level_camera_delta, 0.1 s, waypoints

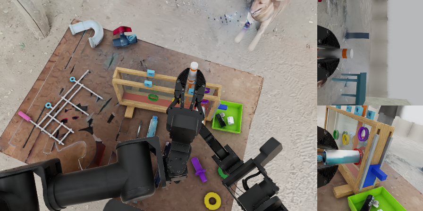R 124 752 251, -46 35 82, 45 88 -13, 28. L 86 591 338, 20 0 98, 98 -1 -20, 18. Camera 845, 0 92 39, 100 0 0

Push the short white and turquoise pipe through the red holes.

R504502508499500500472 L500500500500500501482
